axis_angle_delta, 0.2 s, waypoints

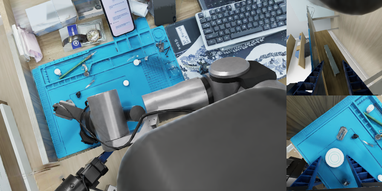R 280 128 24, 22 28 -93, 78 -63 0, 72. L 186 98 -52, 39 -86 -33, 2 37 -93, 52. Camera 140 16 884, 17 -7 -98, -40 -92 0

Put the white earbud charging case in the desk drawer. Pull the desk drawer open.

right position: 0.3 0.0 -0.6; rotation: -0.80 -0.57 0.18 0.1; gripper: 3.3
left position: 0.3 -0.4 -0.3; rotation: 0.17 0.08 -0.98 0.4; gripper: 1.1
